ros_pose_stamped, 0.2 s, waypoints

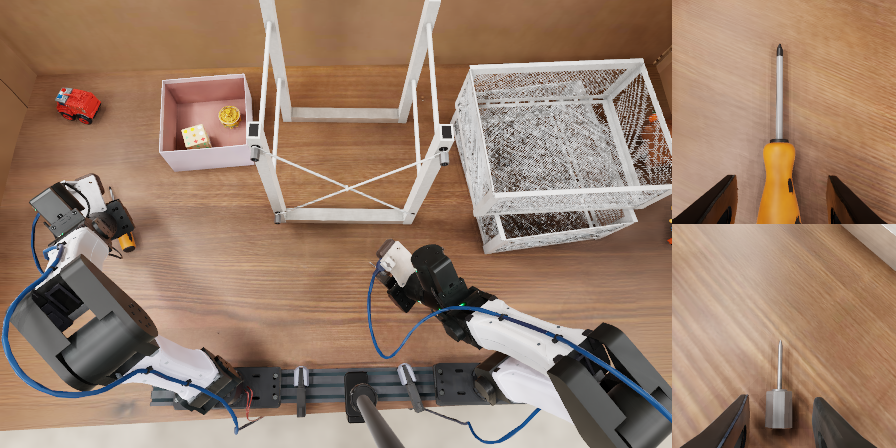R 218 -67 21, 45 50 -74, 74 -67 0, 32. L 342 507 55, 53 24 -81, 42 -91 0, 44. Camera 19 47 893, 33 -1 -94, -2 -100 0
right_pose: {position: {x: 0.2176, y: -0.0673, z: 0.0215}, orientation: {x: -0.853, y: -0.378, z: -0.328, w: 0.147}}
right_gripper: {position: 0.0320}
left_pose: {position: {x: 0.3425, y: 0.5069, z: 0.0553}, orientation: {x: -0.929, y: -0.204, z: -0.301, w: 0.064}}
left_gripper: {position: 0.0438}

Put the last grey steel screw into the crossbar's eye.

right_pose: {position: {x: 0.2172, y: -0.0673, z: 0.0179}, orientation: {x: -0.860, y: -0.373, z: -0.321, w: 0.137}}
right_gripper: {position: 0.0317}
left_pose: {position: {x: 0.3425, y: 0.5072, z: 0.0554}, orientation: {x: -0.930, y: -0.201, z: -0.303, w: 0.058}}
left_gripper: {position: 0.0446}
